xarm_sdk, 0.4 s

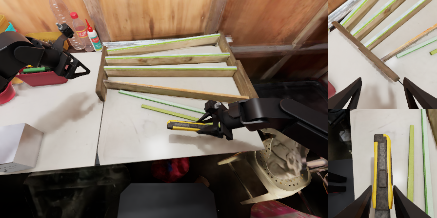R 422 -99 87, 8 72 -69, 99 -12 0, 33. L 617 317 171, 48 -38 -79, -66 -75 -3, 66. Base. Camera 219 25 535, 52 0 -85, 0 -100 0
right.set_servo_cartesian([421.7, -99.1, 86.6, -179.7, -46.1, 83.1])
right.set_gripper_position(284)
left.set_servo_cartesian([616.7, 316.6, 170.7, -177.5, -37.4, -42.5])
left.set_gripper_position(558)
base.move(0.0, 0.0, 0.0)

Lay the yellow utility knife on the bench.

right.set_servo_cartesian([399.9, -172.2, 58.7, -179.5, -46.3, 80.1])
right.set_gripper_position(176)
left.set_servo_cartesian([671.0, 381.7, 153.3, -173.9, -35.4, -24.0])
left.set_gripper_position(562)
